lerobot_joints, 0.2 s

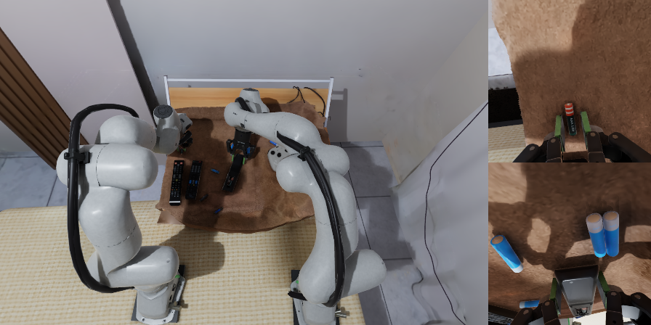R joints 17 47 10 -78 12 101 36, 535 25 14, -49 12 -86, -24 -97 0, 50. L joints 6 18 -5 -130 7 158 -10, 582 305 21, 17 1 -99, 11 -99 0, 25. Camera -121 -5 1112, 51 0 -86, 4 -100 2
{"right_j1.pos": 17.4, "right_j2.pos": 47.0, "right_j3.pos": 9.6, "right_j4.pos": -78.2, "right_j5.pos": 11.7, "right_j6.pos": 100.9, "right_j7.pos": 36.1, "right_grip.pos": 57, "left_j1.pos": 5.7, "left_j2.pos": 18.2, "left_j3.pos": -5.4, "left_j4.pos": -129.8, "left_j5.pos": 6.5, "left_j6.pos": 157.9, "left_j7.pos": -10.4, "left_grip.pos": 29}

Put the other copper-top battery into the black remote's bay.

{"right_j1.pos": 17.4, "right_j2.pos": 47.0, "right_j3.pos": 9.6, "right_j4.pos": -78.2, "right_j5.pos": 11.7, "right_j6.pos": 100.9, "right_j7.pos": 36.1, "right_grip.pos": 11, "left_j1.pos": 5.3, "left_j2.pos": 18.9, "left_j3.pos": -4.9, "left_j4.pos": -129.7, "left_j5.pos": 7.2, "left_j6.pos": 158.6, "left_j7.pos": -11.1, "left_grip.pos": 29}
